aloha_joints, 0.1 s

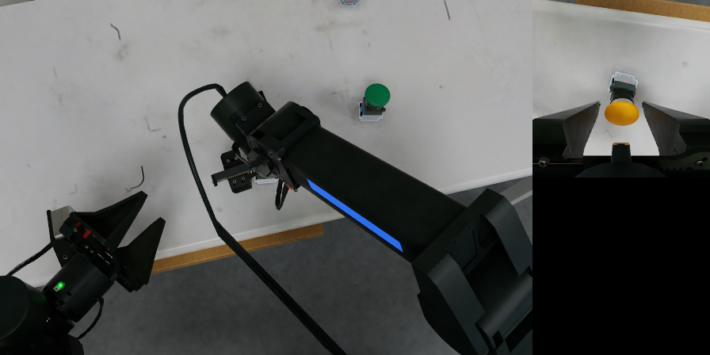R joints 33 133 99 -44 7 22, 425 -8 65, 25 1 -97, -16 99 -3, 57. L joints 11 94 21 62 59 -93, 341 157 202, 65 -75 -9, -24 -9 -97, 70. Camera 172 40 817, 30 -5 -95, -18 -98 0
[0.184, 1.647, 0.361, 1.079, 1.025, -1.631, 0.84, 0.567, 2.319, 1.732, -0.763, 0.129, 0.383, 0.68]

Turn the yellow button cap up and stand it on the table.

[0.184, 1.647, 0.361, 1.079, 1.025, -1.631, 0.86, 0.564, 2.274, 1.762, -0.839, 0.128, 0.379, 0.79]
